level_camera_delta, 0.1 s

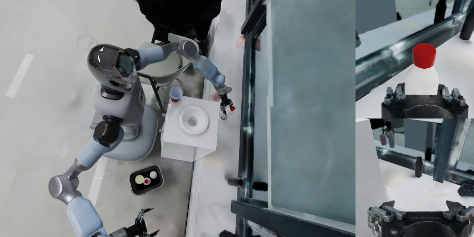R 1 1092 -202, 79 56 27, 34 -3 -94, 103. L 546 1341 490, 45 63 -64, -81 -2 -59, 59. Camera 1860, 9 95 31, 100 -10 0

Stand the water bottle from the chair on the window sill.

L500516502503499499460
